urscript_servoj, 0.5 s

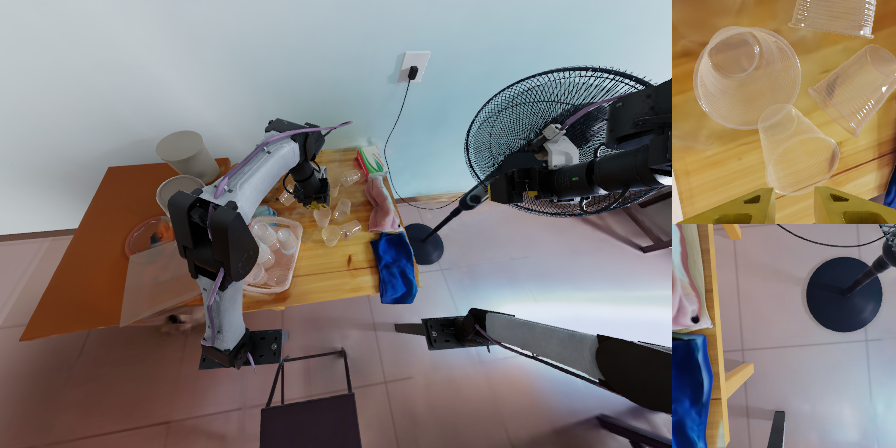R joints -13 78 97 -84 -7 -12, 277 -352 309, 43 2 -90, 1 -100 -2, 94. L joints -25 126 118 -82 18 -18, 366 83 145, -11 -29 -95, -10 -95 30, 15. Camera 46 73 638, 46 -6 -89, -6 -100 3
servoj([-0.2204, 1.3639, 1.6915, -1.4616, -0.1178, -0.2021]) # right
rq_move(0) # right
servoj([-0.4347, 2.1916, 2.0654, -1.4269, 0.3164, -0.3215]) # left
rq_move(213) # left

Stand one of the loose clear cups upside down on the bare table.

servoj([-0.4338, 2.1948, 2.0634, -1.4252, 0.3138, -0.3206]) # left
rq_move(236) # left
